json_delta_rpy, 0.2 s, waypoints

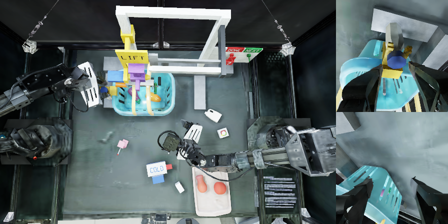R 45 -77 83, 57 35 -74, -81 36 -46, 59. L 193 212 146, 7 -24 -97, 96 29 0, 41. Camera 1 -1 899, 14 -3 -99, 0 -100 3

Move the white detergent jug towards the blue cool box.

{"right": {"position": {"x": 22.9, "y": -62.1, "z": -6.3}, "rotation": {"roll": -12.7, "pitch": 10.3, "yaw": -7.1}, "grip": 0.99}, "left": {"position": {"x": -2.8, "y": 3.8, "z": -4.7}, "rotation": {"roll": 0.7, "pitch": 0.4, "yaw": -0.1}, "grip": 0.71}}
